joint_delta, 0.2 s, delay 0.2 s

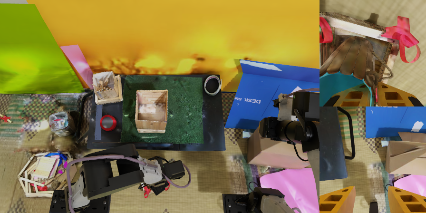R joints -5 60 63 -69 0 1, 227 -328 396, 41 -3 -91, -9 -100 -1, 35. L joints -72 119 48 -20 1 -18, 88 44 91, -1 1 -100, -81 -59 0, 5. Camera -30 36 1069, 43 0 -90, 2 -100 1

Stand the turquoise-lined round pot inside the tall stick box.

L503353554333508503495
